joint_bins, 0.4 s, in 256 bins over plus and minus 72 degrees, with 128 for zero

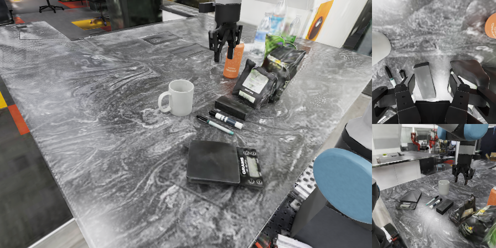R joints -212 -80 105 -108 -92 -19, 488 -161 162, -13 3 -99, -22 -97 0, 55. Camera 210 454 427, 42 -63 -65, -80 -59 5

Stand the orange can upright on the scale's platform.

114 136 113 129 131 135 167
